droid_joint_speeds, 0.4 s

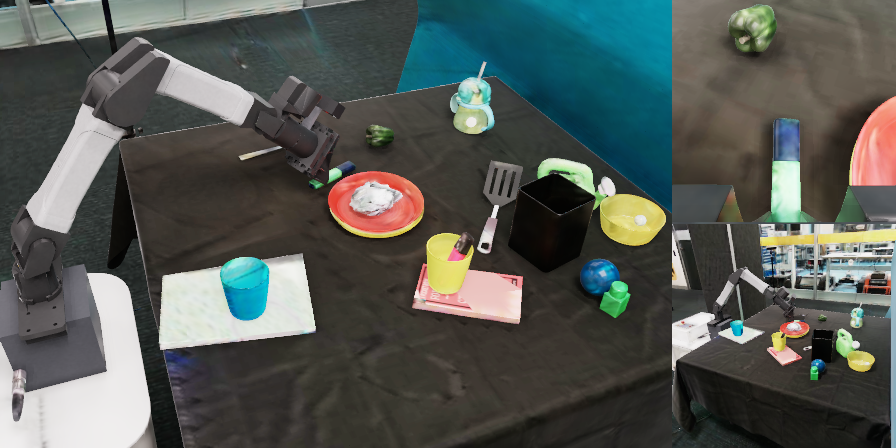R joints 14 130 94 -8 -5 -5, 547 151 23, 67 27 -69, 37 -93 0, 20. Camera 175 -959 805, 27 74 -61, 94 -34 0

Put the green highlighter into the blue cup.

[-0.09, -0.25, 0.18, -0.59, -0.05, -0.29, 0.93]
